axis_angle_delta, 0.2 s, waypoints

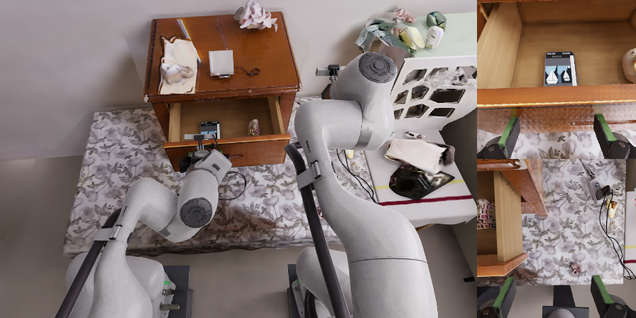R 396 -269 492, 32 3 -95, 6 -100 -1, 90. L 359 79 389, 79 5 -62, 7 -100 1, 91. Camera -104 -31 1187, 48 1 -87, -1 -100 -1

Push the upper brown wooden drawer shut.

right position: -0.8 -3.5 -0.7; rotation: -0.18 -0.90 0.38 2.8; gripper: 9.1
left position: 4.3 0.7 -0.1; rotation: 0.17 -0.98 0.05 4.0; gripper: 9.1
